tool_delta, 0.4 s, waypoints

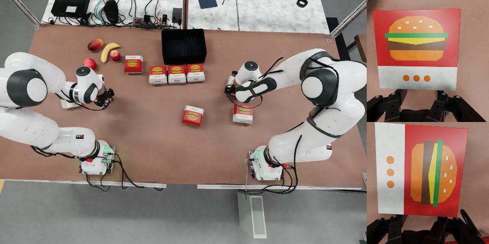R 355 1114 544, 0 100 0, 96 0 -28, 60. L -498 1101 486, -4 100 -3, 63 5 77, 59. Camera 1133, 1 95 30, 100 -1 0

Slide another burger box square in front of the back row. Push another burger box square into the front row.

R518534493500501454501 L529482506500500533499
